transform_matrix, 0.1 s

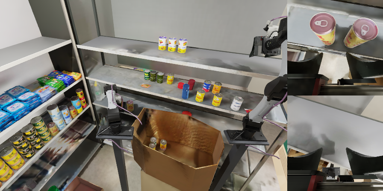R 275 -447 416, 84 -1 -55, -1 -100 0, 87. L 519 491 -265, 86 -16 -49, -17 -98 3, 87. Camera -650 189 779, 80 4 -60, 5 -100 0
right matrix: 0.546 -0.006 0.838 0.275 -0.001 -1.000 -0.007 -0.447 0.838 0.003 -0.546 0.416; gripper: 0.087
left matrix: 0.487 -0.174 0.856 0.519 -0.063 -0.984 -0.164 0.491 0.871 0.026 -0.490 -0.265; gripper: 0.087

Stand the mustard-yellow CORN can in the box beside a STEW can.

right matrix: 0.545 -0.006 0.839 0.275 -0.001 -1.000 -0.007 -0.446 0.839 0.003 -0.545 0.416
left matrix: 0.487 -0.199 0.850 0.554 -0.091 -0.980 -0.177 0.512 0.869 0.009 -0.495 -0.265
